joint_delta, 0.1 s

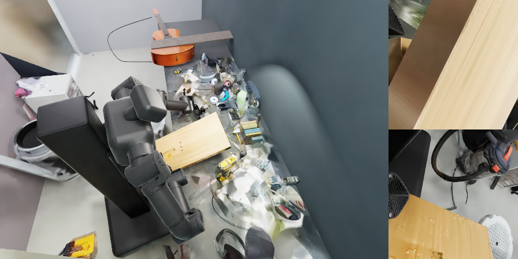R joints -27 -52 96 -133 -11 34 20, 33 36 -8, -28 65 -71, 95 28 -12, 0. L joints -33 22 -27 -32 12 -30 -77, 472 138 18, 12 -93 -35, -99 -13 0, 77. Camera 68 -577 1203, 20 55 -81, 94 -34 0

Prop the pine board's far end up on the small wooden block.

R500499500507502505497500 L521533516466522507488501
